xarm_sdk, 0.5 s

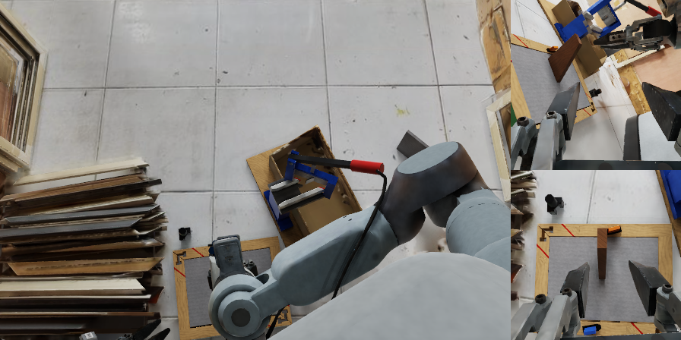R 305 -29 148, 38 -11 -92, -31 -95 -1, 40. L 262 146 171, 18 -97 -15, -51 -22 83, 59. Camera 105 27 1190, 32 -18 -93, -50 -87 0
right.set_servo_cartesian([304.5, -28.9, 148.0, -179.3, -23.2, -18.2])
right.set_gripper_position(335)
left.set_servo_cartesian([261.8, 146.4, 170.6, 100.2, -32.7, 4.8])
left.set_gripper_position(498)

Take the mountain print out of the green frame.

right.set_servo_cartesian([307.6, -23.6, 146.1, -180.3, -24.9, -21.5])
right.set_gripper_position(338)
left.set_servo_cartesian([263.0, 152.8, 175.0, 98.2, -29.4, 9.3])
left.set_gripper_position(504)
